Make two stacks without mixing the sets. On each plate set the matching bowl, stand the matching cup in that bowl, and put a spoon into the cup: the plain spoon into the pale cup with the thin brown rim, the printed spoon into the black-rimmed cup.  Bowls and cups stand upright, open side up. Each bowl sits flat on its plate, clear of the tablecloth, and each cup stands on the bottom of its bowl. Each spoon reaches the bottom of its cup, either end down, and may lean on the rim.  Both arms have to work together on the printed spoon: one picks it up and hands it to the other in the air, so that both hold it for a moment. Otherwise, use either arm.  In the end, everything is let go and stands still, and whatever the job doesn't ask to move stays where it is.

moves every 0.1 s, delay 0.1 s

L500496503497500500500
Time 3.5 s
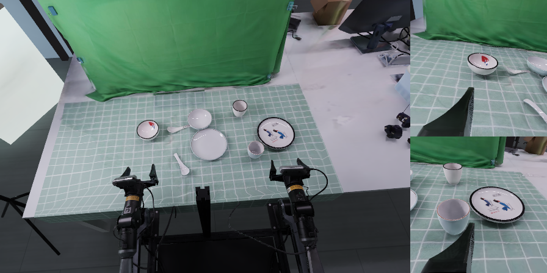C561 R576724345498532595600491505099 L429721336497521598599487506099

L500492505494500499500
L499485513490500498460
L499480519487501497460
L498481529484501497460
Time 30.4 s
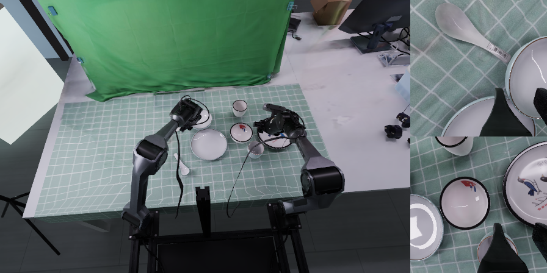C561 R558726383487592536597519488041 L477742401497596528564480575039

R488517507493502502500
R491517504494501502500
R491518505494501502500
R492514505495501502500
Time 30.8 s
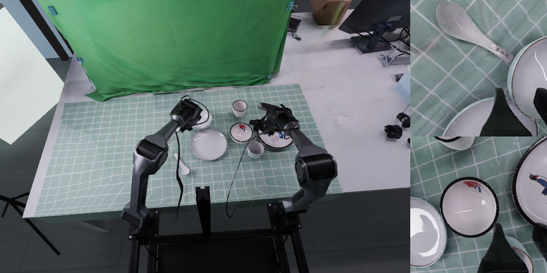C561 R555733386485595528597520484041 L477743401497596527564481575039

R493511505
R494510504
R495509504
R496509504
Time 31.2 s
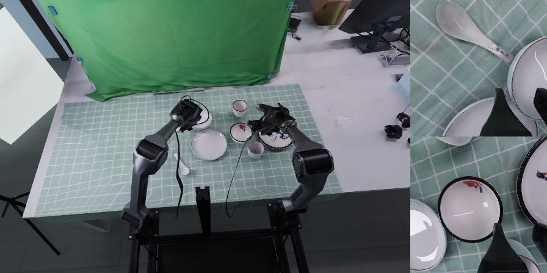C561 R554736387485596525596520483041 L477743401497596527564481575039

R496510502
R496511501
R497510500
R497508499
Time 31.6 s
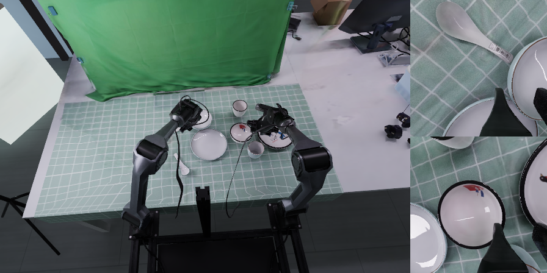C561 R553738389484595526596521482041 L477743401497596527564481575039

R497506498
R498505498
R498505498
R498505498
R498505498
R498505498
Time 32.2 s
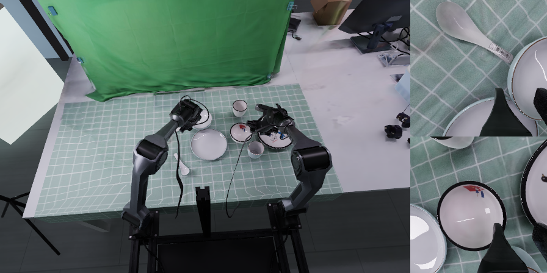C561 R553739389484595526596521482041 L477743401497596527564481575039

R498503498
R499502499
hold
hold
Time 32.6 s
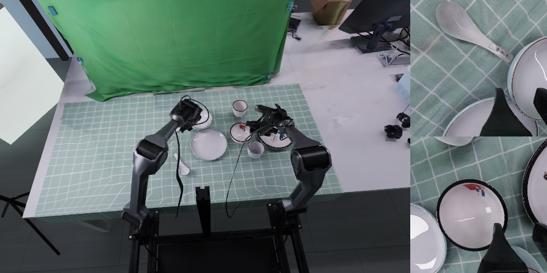C561 R553740389484595525596521482041 L477743400497596527564481575039

L500507501
L499513502499500500500
L499517505
L499518506
L500515506
L500513505
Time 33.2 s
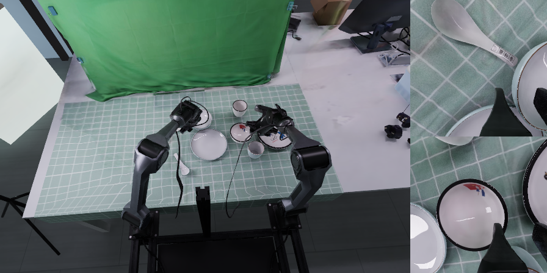C561 R553740389484595525596521483041 L476748402497597526564482575039

L501511504
L500510503
L500509503
L500509502
